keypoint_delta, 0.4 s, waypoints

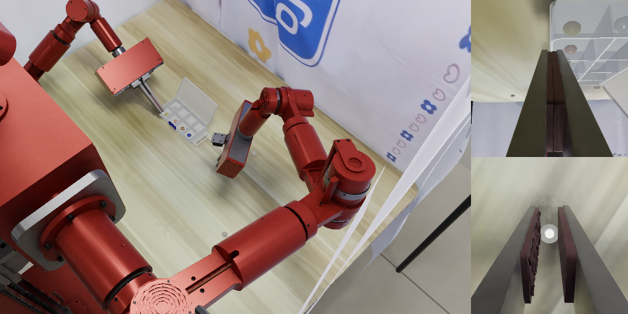R -34 990 575, -33 94 9, 25 0 97, 10. L -203 988 740, 56 60 -57, 73 -2 68, 0. Camera 1024, 0 86 51, 100 0 0

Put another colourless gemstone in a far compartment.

R499491501502500506499500493 L499500500497507502497507502
